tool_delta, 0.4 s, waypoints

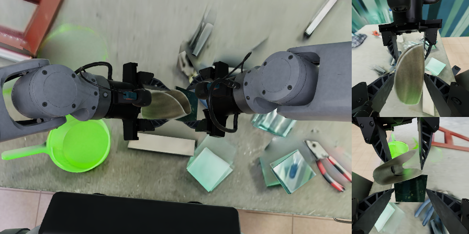R 28 749 173, -63 78 5, 8 0 100, 68. L -24 734 170, 71 69 11, 3 12 -99, 57. Camera 903, 0 98 19, 100 0 0

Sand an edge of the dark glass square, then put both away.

R499501500500500500459 L499506501499500500459
